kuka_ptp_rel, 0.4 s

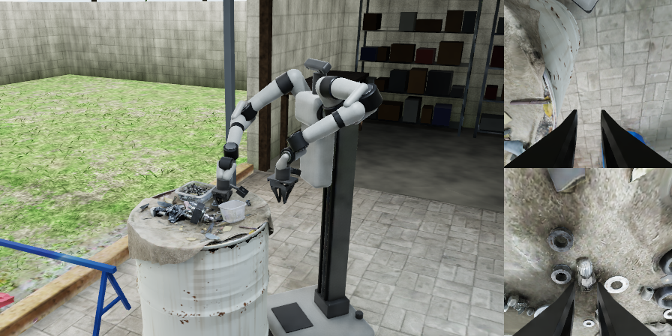R joints -55 14 -78 -81 -33 12 -70, 444 34 14, 6 -5 -100, 61 79 0, 20. L joints -66 91 -82 -121 -32 -26 -55, 277 294 131, 0 1 -100, -59 81 1, 21. Camera 896 1711 823, -31 -89 -34, -94 33 0

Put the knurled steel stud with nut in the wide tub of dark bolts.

R: PTP_REL {A1 0.00, A2 -0.16, A3 -0.22, A4 0.11, A5 -0.42, A6 -0.08, A7 -0.04}
R: GRIP(0.0)
L: GRIP(20.8)
